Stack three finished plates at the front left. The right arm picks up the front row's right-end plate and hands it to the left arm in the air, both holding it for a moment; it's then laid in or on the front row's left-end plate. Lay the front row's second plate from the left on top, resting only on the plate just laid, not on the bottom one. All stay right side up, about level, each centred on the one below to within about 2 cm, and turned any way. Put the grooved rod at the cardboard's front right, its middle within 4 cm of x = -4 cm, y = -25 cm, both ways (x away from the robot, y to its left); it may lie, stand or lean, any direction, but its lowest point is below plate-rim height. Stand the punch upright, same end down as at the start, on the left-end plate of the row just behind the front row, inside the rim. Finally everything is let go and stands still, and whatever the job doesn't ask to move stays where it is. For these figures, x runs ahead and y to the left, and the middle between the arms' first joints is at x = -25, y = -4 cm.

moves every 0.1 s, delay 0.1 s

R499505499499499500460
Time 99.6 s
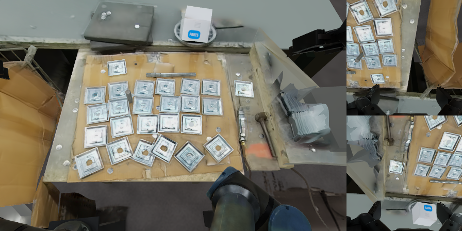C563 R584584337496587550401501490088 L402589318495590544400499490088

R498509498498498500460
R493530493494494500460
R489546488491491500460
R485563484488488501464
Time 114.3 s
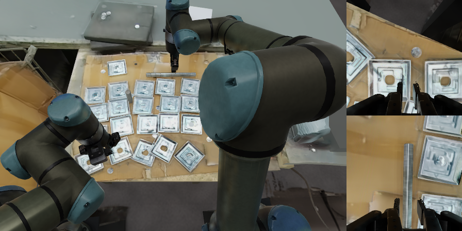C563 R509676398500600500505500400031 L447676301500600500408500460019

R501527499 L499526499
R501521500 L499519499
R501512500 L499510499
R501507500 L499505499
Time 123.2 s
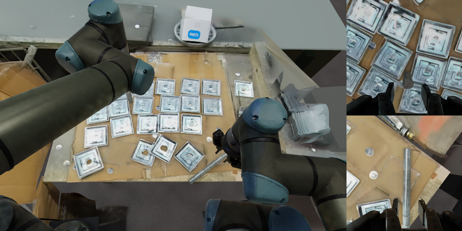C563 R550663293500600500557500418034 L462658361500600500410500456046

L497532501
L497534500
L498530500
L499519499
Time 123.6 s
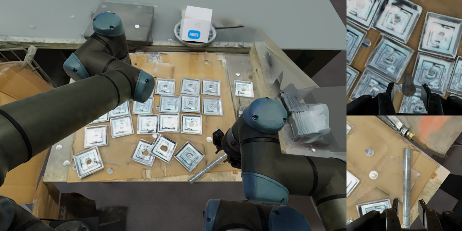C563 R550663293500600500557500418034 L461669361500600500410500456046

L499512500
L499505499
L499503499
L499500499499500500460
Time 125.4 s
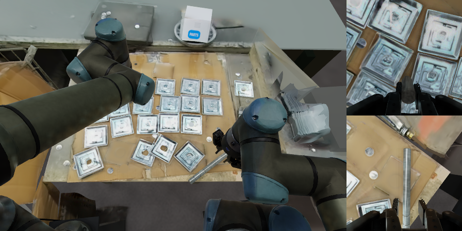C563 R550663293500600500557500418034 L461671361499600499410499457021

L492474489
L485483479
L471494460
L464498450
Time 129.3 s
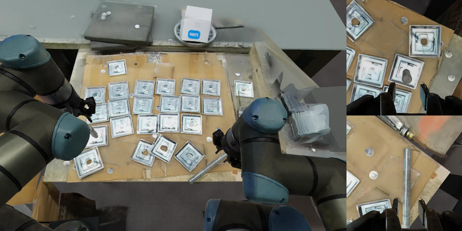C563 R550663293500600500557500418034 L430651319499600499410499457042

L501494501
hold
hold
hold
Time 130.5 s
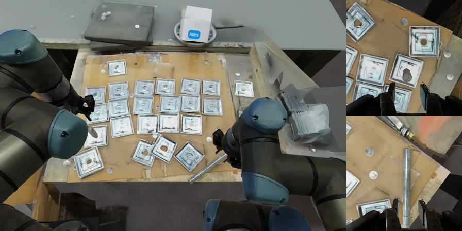C563 R550663293500600500557500418034 L430648319500600500410499456042

hold
hold
hold
hold
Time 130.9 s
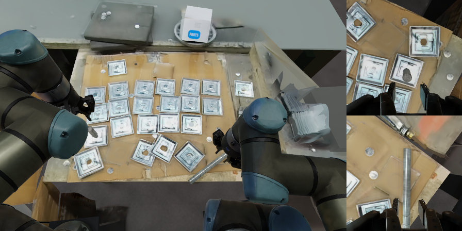C563 R550663293500600500557500418034 L430648319500600500410499457042

done
